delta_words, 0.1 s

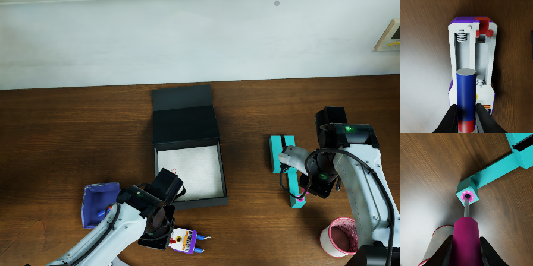R 262 781 267, 0 100 -1, 53 1 85, 21. L -104 861 168, 9 100 -3, 21 1 98, 13. Camera 941, -1 88 47, 100 1 0

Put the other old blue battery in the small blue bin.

R right 0 close 14 L left 27 up 19 away 10 tipaway 2 cw 2 close 13
